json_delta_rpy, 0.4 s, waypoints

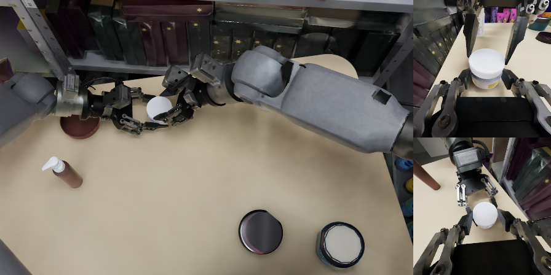R 494 244 62, 4 69 -72, 100 -5 1, 58. L 496 239 19, 20 -88 -43, -98 -22 0, 60. Camera 97 78 928, 36 5 -93, 14 -99 0

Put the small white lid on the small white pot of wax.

{"right": {"position": {"x": -2.6, "y": -4.9, "z": -5.0}, "rotation": {"roll": -0.1, "pitch": 0.6, "yaw": -16.2}, "grip": 0.51}, "left": {"position": {"x": -2.6, "y": 0.2, "z": -0.9}, "rotation": {"roll": 0.1, "pitch": 0.4, "yaw": 2.2}, "grip": 0.64}}
